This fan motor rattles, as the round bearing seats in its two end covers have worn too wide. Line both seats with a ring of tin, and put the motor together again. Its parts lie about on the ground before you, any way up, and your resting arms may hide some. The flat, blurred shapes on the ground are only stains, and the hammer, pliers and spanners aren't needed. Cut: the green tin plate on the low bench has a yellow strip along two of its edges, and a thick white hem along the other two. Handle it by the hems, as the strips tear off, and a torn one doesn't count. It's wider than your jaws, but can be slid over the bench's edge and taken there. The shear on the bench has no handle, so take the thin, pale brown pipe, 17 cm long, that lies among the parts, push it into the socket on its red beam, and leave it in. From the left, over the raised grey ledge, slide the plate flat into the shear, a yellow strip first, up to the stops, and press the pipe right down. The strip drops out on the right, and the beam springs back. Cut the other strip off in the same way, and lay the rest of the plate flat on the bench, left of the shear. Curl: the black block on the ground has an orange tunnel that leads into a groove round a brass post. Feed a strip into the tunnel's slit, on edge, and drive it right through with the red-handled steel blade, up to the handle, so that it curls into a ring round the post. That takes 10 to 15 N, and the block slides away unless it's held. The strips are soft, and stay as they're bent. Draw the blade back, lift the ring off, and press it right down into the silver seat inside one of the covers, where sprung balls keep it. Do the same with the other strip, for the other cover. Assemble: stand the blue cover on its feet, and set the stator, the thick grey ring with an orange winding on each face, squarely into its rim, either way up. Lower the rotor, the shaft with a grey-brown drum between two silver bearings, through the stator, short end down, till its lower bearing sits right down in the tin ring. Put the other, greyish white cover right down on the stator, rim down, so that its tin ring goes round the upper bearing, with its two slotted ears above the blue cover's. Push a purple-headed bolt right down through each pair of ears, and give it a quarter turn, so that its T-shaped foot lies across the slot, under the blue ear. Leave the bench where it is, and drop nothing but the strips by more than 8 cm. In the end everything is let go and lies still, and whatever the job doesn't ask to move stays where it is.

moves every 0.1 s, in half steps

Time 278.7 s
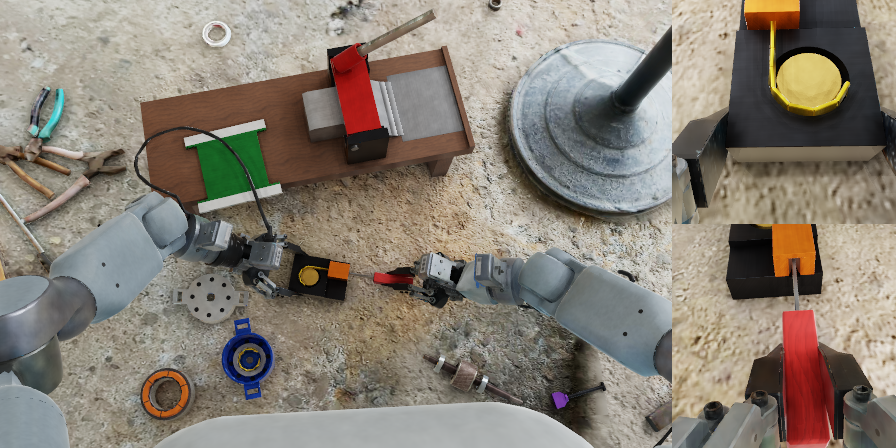C573 R522795311419557515518500598018e610678255 L486798314574565487481502402070e413680266

R474492504 L485514489
R468494504 L485514489
R470494504 L485514489
R472494504 L485514489
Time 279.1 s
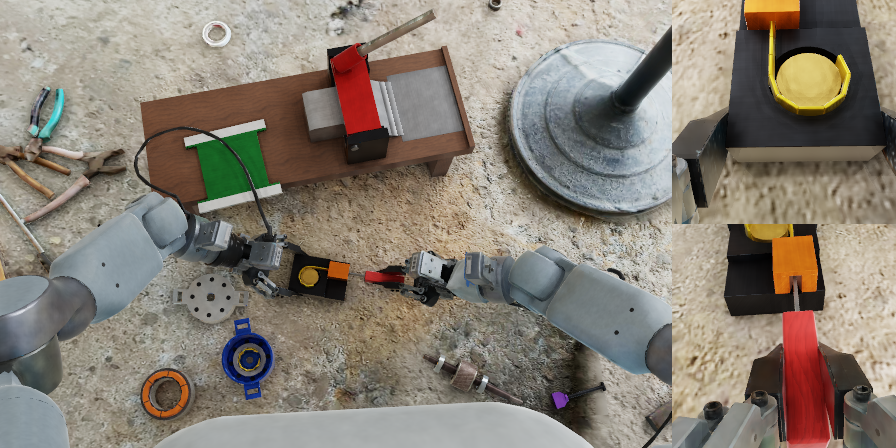C573 R518795312419557515518500598018e608679256 L486798314574565487481502402070e413680266

R472494504 L485514489
R470494504 L485514489
R466494504 L489514489
R464494503 L491514487
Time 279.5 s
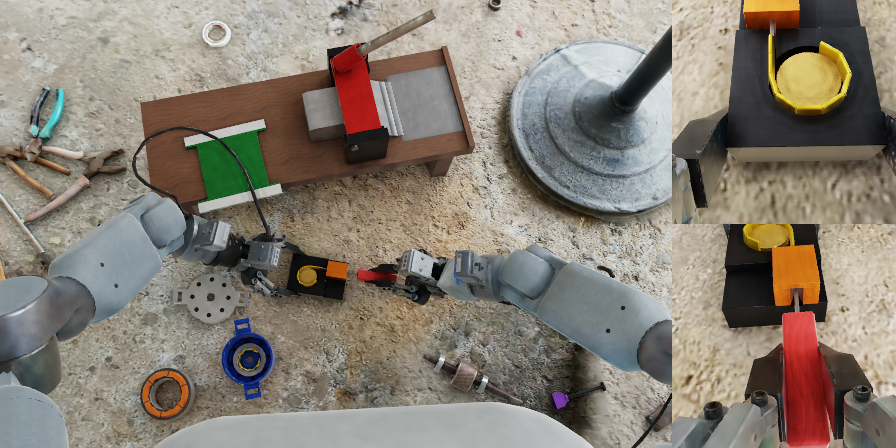C573 R514795312419557515518500598018e607679256 L485798314574566487481502402070e413679266

R470494504 L491512487
R472492502 L491512487
R478492500 L491512487
R474490500 L493512487
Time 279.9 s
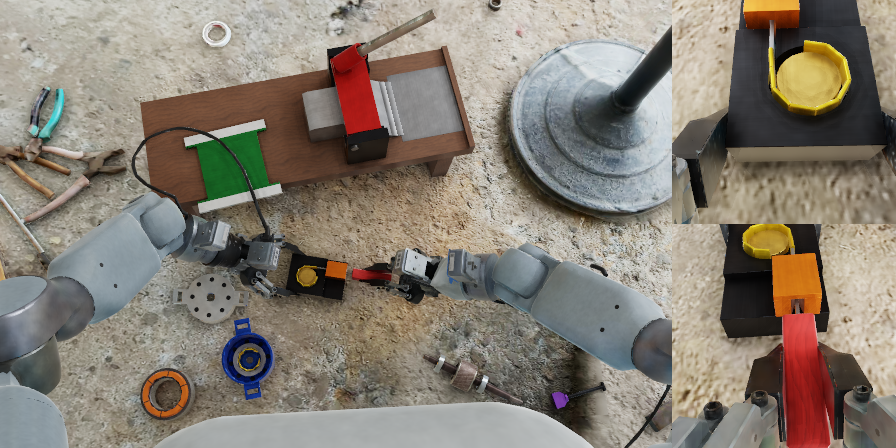C573 R512795313419557515518500598018e606680257 L485798314574566487481502402070e413679266

R476490500 L493512487
R472488500 L493512487
R468486502 L493512487
R470486500 L493512487
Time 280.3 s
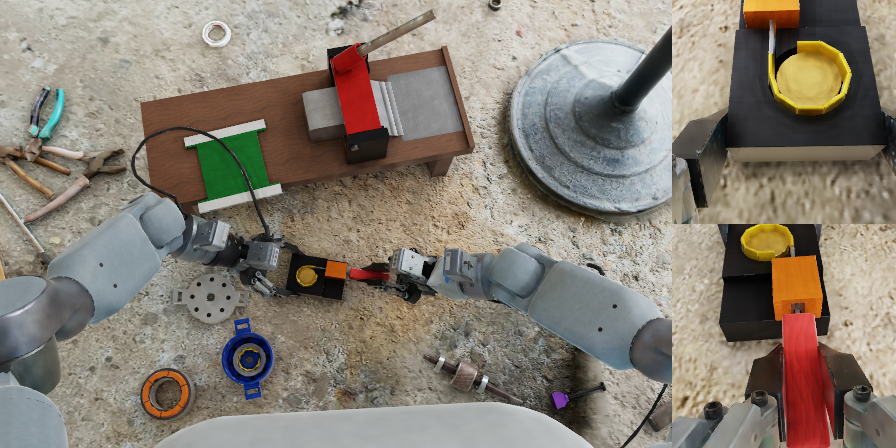C573 R511795313420558515518500598018e606680257 L485798314574566487481502402070e413679266

R474486500 L493512487
R478486500 L493512487
R478486498 L493512487
R478486498 L493512487
R478486500 L495512488
R478486498 L493512487
R480486499 L493512487
R480486499 L495512488
R484490499 L493512487
R488494501 L493512487
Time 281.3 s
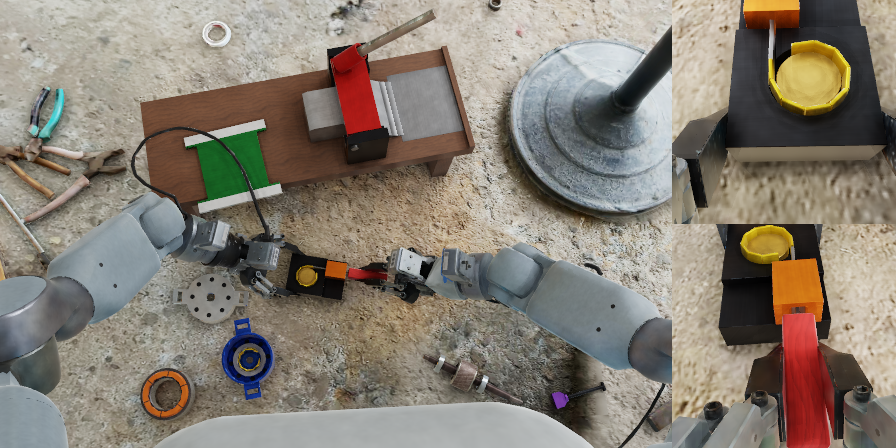C573 R510795313419557515518500598018e605680257 L485798314574566487481502402070e413679266

R494496502 L493512487
R500500500 L493512487
R506500498 L495512488
R512500499 L495512488
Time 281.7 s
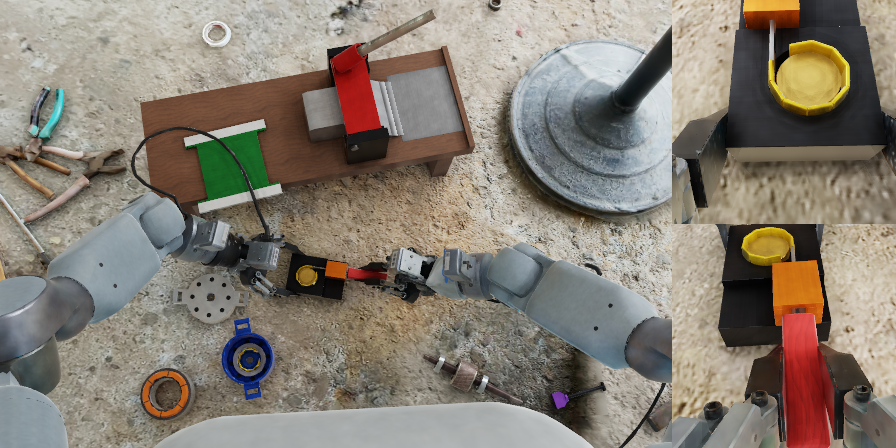C573 R510795313418556515517499598018e604681257 L485798314574566487481502402070e413679266

R516502499 L493512487
R520502497 L493512487
R528502498 L493512489
R534502496 L493512489
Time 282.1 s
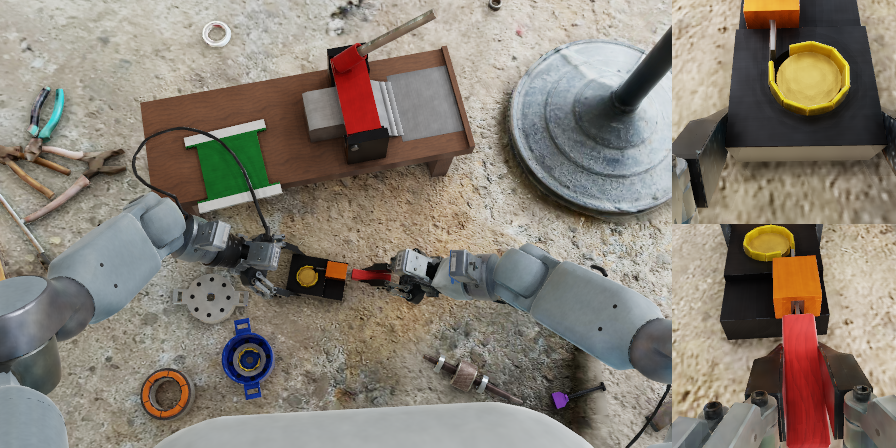C573 R512795313418555514517499599018e605680257 L485798314574566487481502402070e413679266

R536504497 L493512489
R536504497 L493512489
R538504497 L493512489
R538504495 L493512489
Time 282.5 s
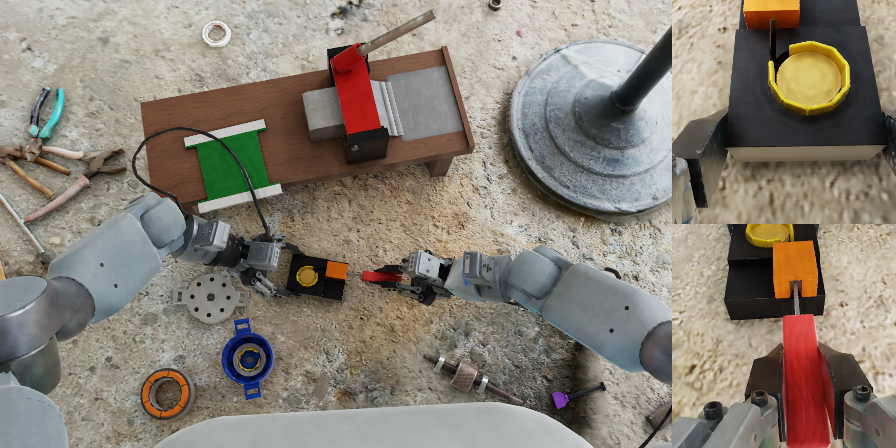C573 R517794312418555514517499599018e607679256 L485798314574566487481502402070e413679266

R538506495 L493512489
R538506497 L493512489
R538506497 L493512489
R534508496 L493512489
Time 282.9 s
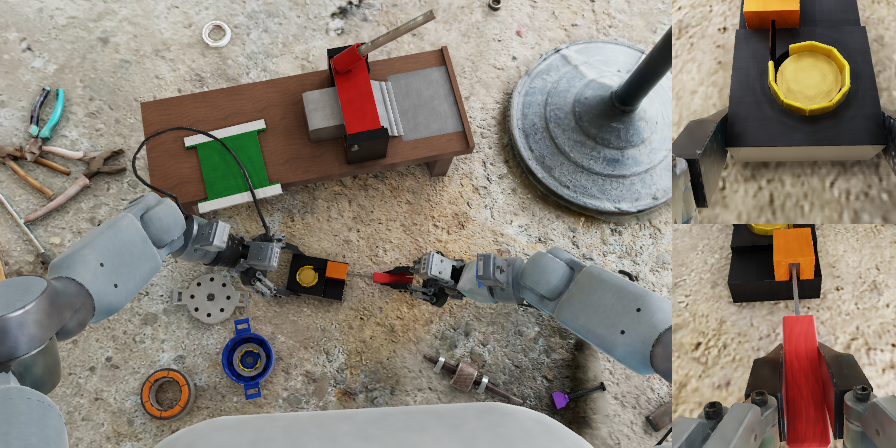C573 R522794311417555514517499599018e609678255 L485798314574566487481502402070e413679266

R530508496 L493512489
R530508496 L493512489
R532508496 L493512489
R532508498e507502484 L493512489
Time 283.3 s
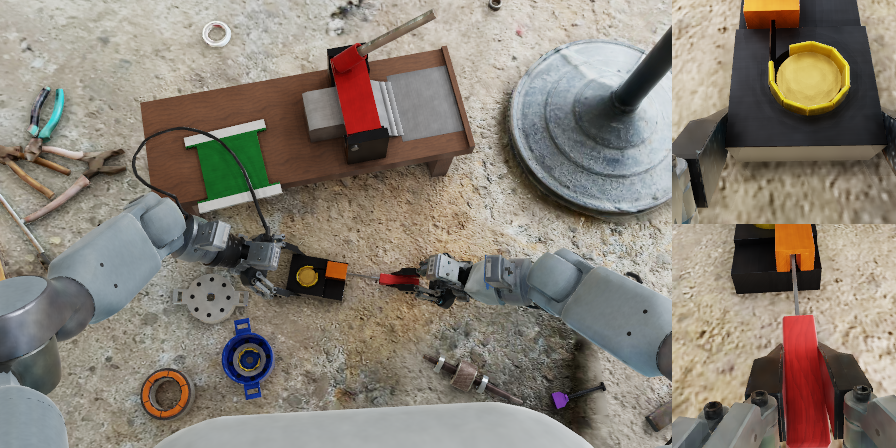C573 R524794310417554514516499599018e610678254 L485798314574566487481502402070e413679266

R528510498e505502484 L493512489
R524510502 L493512489
R520510501 L493512489
R518508501 L493512489
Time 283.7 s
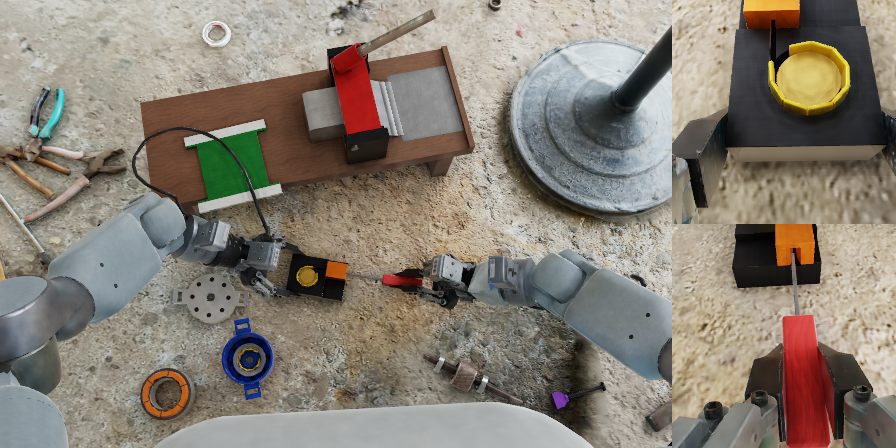C573 R525794310417554514516500599018e610678253 L485798314574566487481502402070e413679266

R518508501 L493512489
R518508501 L493512489
R516508501 L493512489
R516508501 L493512489
R518508501 L493512489
R518508501 L493512489
R516508501 L493512489
R516508501 L493512489
R516508501 L493512489
R516508501 L493512489
R516508501 L493512489
R514506501 L493512489
R510504501 L493512489
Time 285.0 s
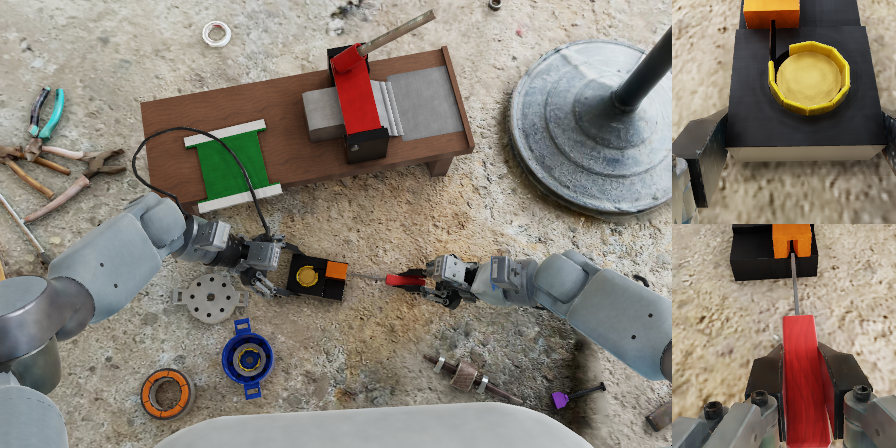C573 R527794310418555514517500599018e611678253 L485798314574566487481502402070e413679266

R506504500 L493512489
R504502500 L493512489
L493512489
L493512489
L493512489
R496500500500500502490 L493512489
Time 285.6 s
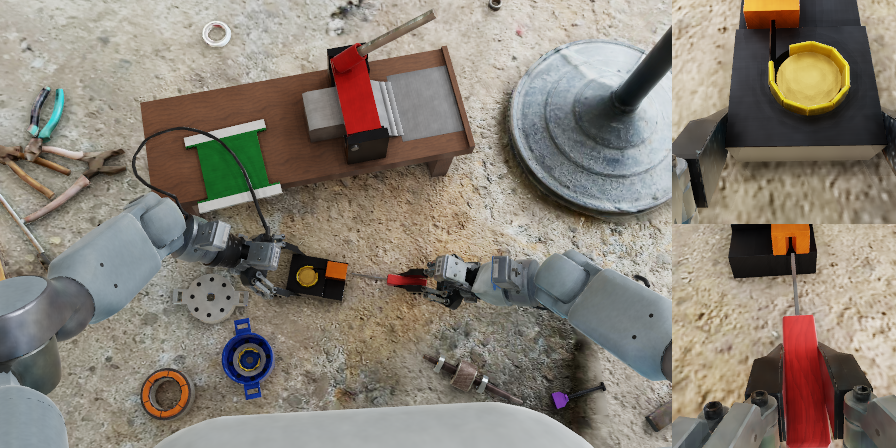C573 R527795310418555514517500599018e611678253 L485798314574566487481502402070e413679266

R490496499502500506490 L493512489
R486496501 L493512489
R486500501 L493512489
R486500503 L493512489
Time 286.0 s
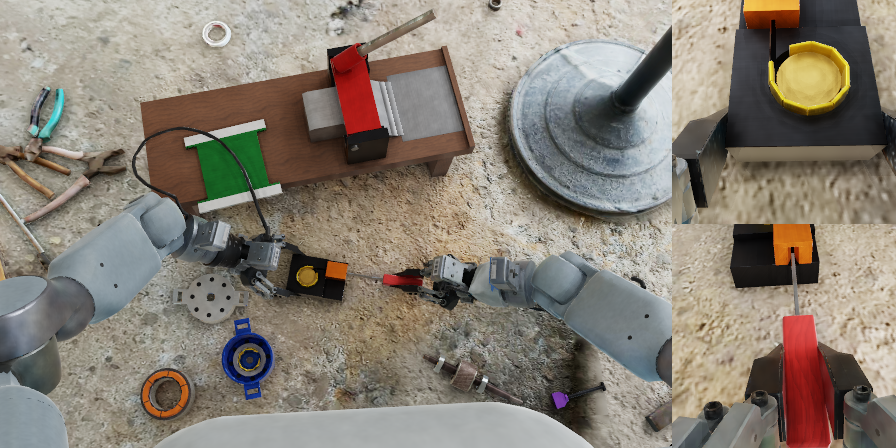C573 R525794310417553515517499599018e610679253 L485798314574566487481502402070e413679266

R484500503 L493512489
R484500505 L493512489
R484498505 L493512489
R490498503 L493512489
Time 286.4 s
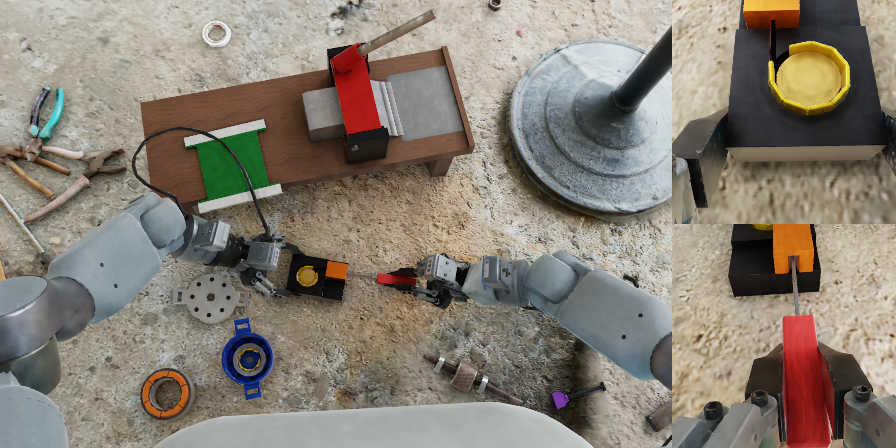C573 R523794311417553515517499598018e609679253 L485798314574566487481502402070e413679266

R496498502e496506494 L493512489
Re496506494 L493512489
L493512489
L493512489
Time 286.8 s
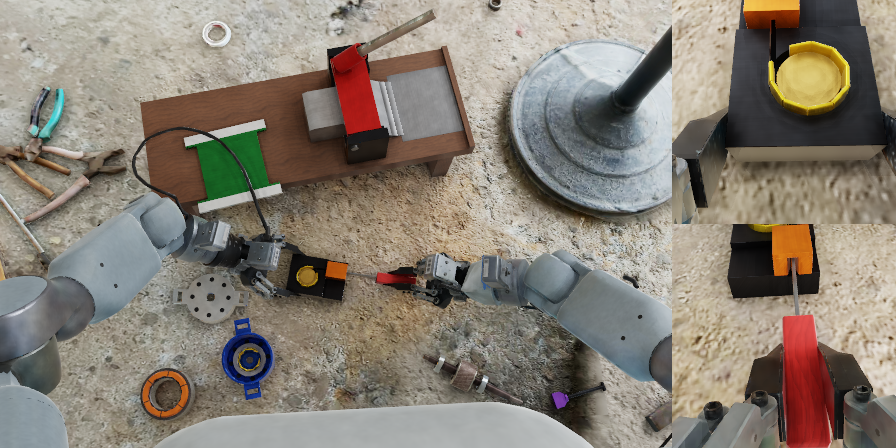C573 R523794311417553515517499599018e608680252 L485798314574566487481502402070e413679266

L493512489
L493512489
L493512489
R486500501 L493512489
R474502504 L493512489
R468500506 L493512489
R469500506 L493512489
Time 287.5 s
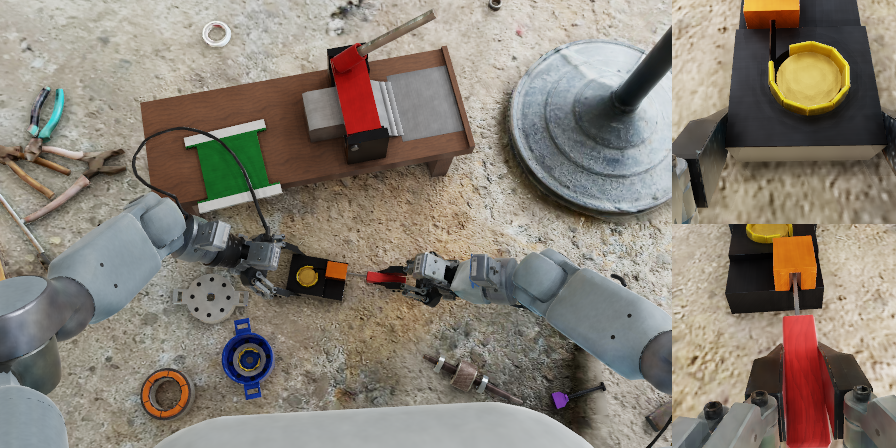C573 R518795312417553515517499598018e606681253 L485798314574566487481502402070e413679266

R471500506 L493512489
R471500506 L493512489
R474500504 L493512489
R474498504 L493512489
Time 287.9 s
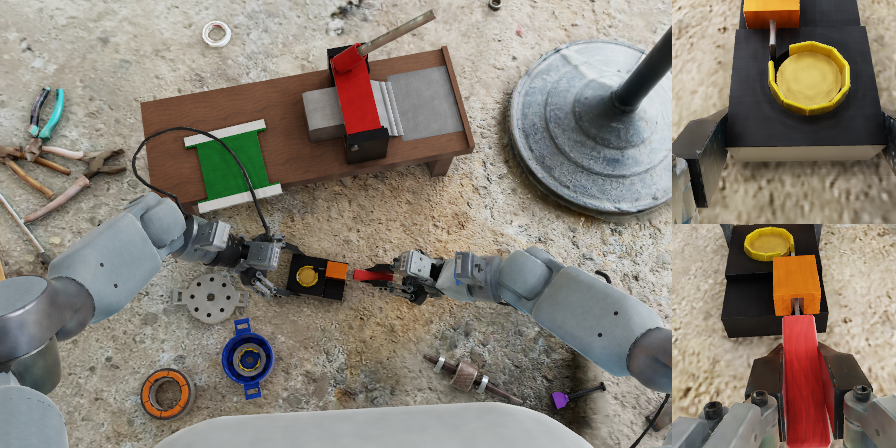C573 R512795313417553515517499598018e604683254 L485798314574566487481502402070e413679266

R478496502 L493512489
R482494503 L493512489
R480492503 L493512489
R476490502 L493512489
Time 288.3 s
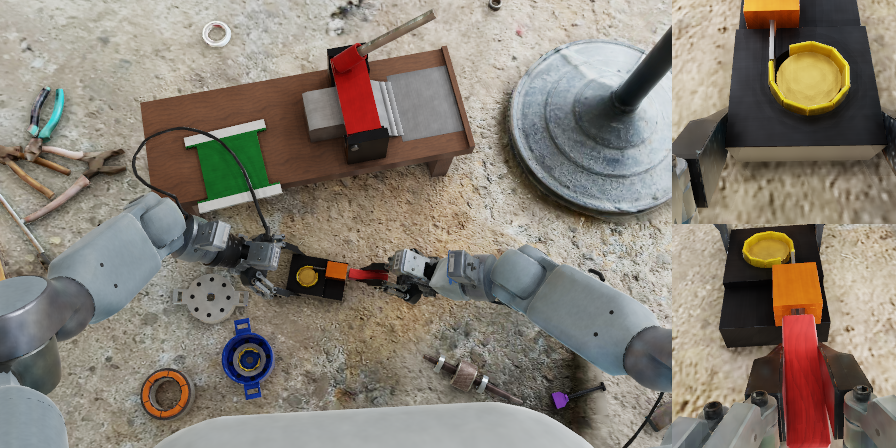C573 R510795313417554515518500598018e604683254 L485798314574566487481502402070e413679266

R478490500 L493512489
R476488500 L493512489
R472486502 L493512489
R472486502 L493512489
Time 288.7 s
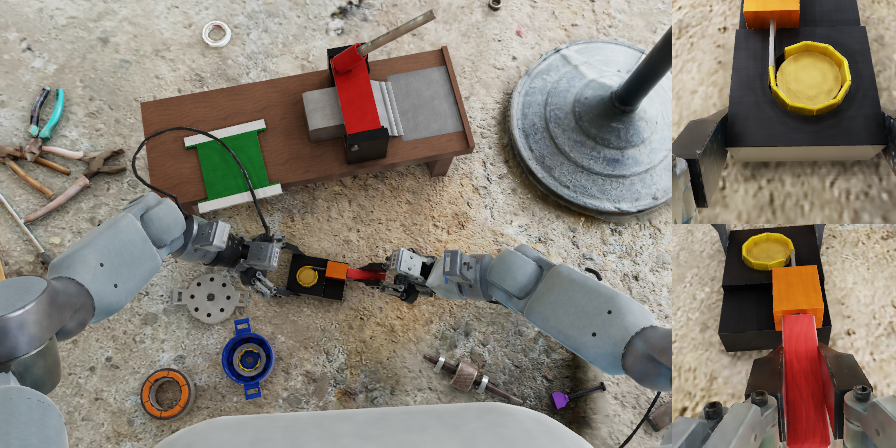C573 R509795313418555515518500598018e604683254 L485798314574566487481502402070e413679266

R474486500 L493512489
R474486500 L493512489
R474486500 L493512489
R474486500 L493512489
R474486500 L493512489
R474486500 L493512489
R474486500 L493512489
R474486500 L493512489
R482488501 L493512489
R488492501 L493512489
R492496499 L493512489
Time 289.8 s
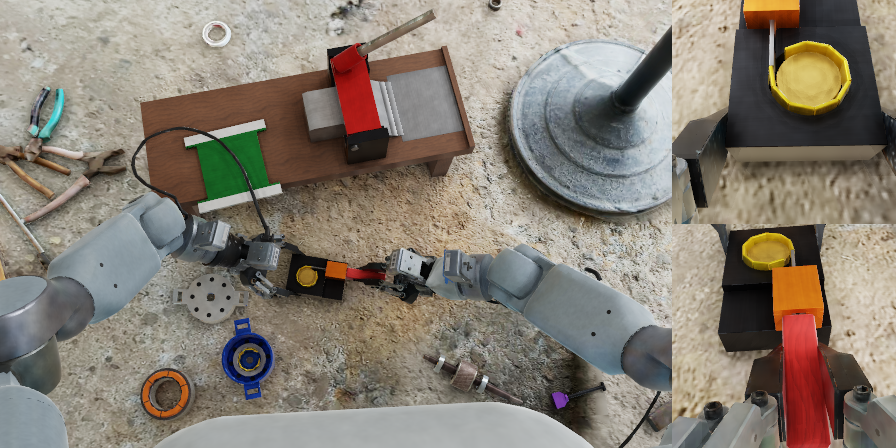C573 R509795313418555515518499598018e603683254 L485798314574566487481502402070e413679266

R498498500 L493512489
R504498500 L493512489
R508500499 L493512489
R512500499 L493512489
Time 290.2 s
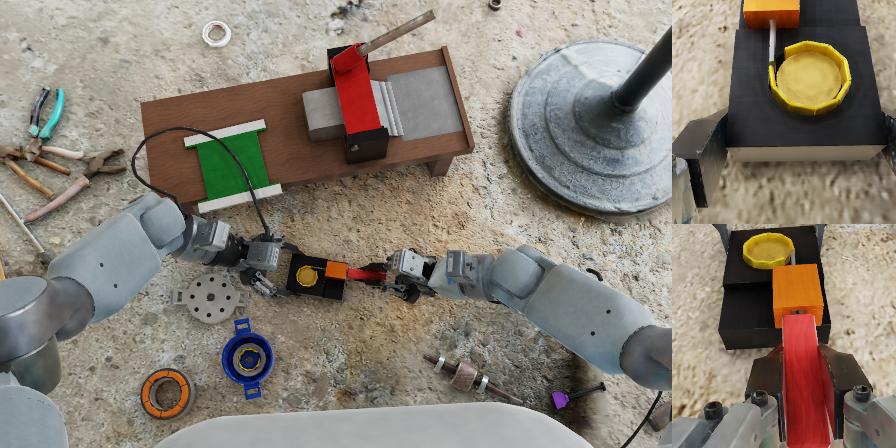C573 R510795313417553515517499599018e603683255 L485798314574566487481502402070e413679266

R516500499 L493512489
R524500496 L493512489
R530500496 L493512489
R534500494 L493512489
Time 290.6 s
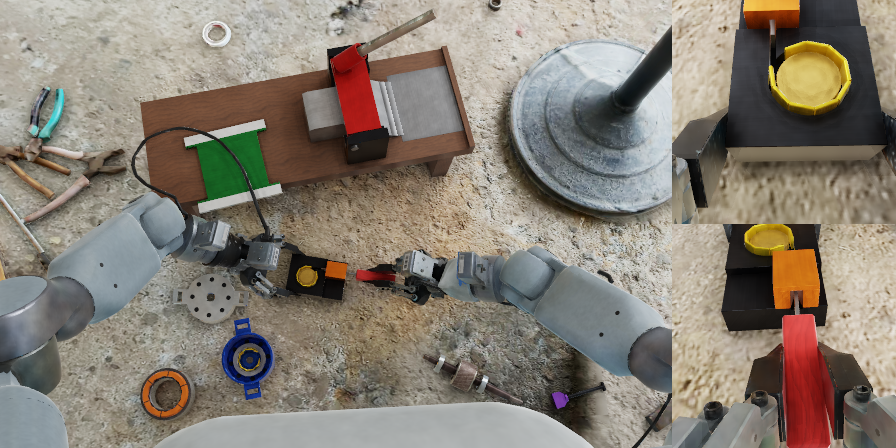C573 R514795312417553515517499599018e605682254 L485798314574566487481502402070e413679266

R532500494 L493512489
R532500494 L493512489
R532500496 L493512489
R532500496 L493512489
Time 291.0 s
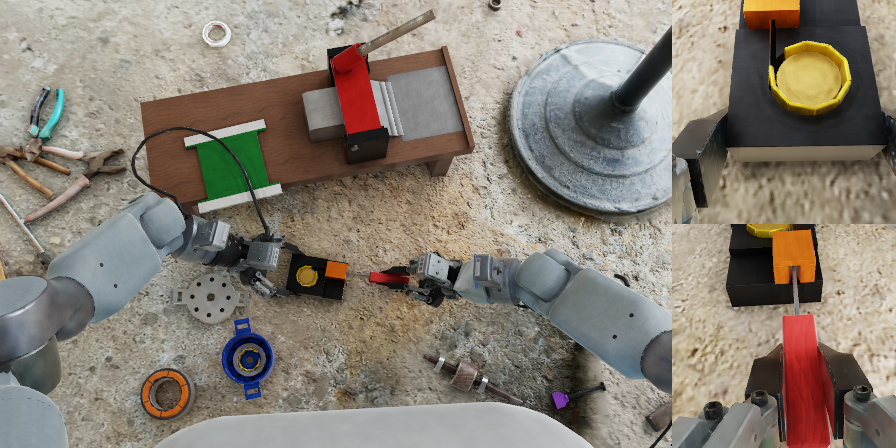C573 R520795311417553515517499599018e607681253 L485798314574566487481502402070e413679266

R526500496 L493512489
R522500498 L493512489
R514500499e501504488 L493512489
R514500499e501504486 L493512489
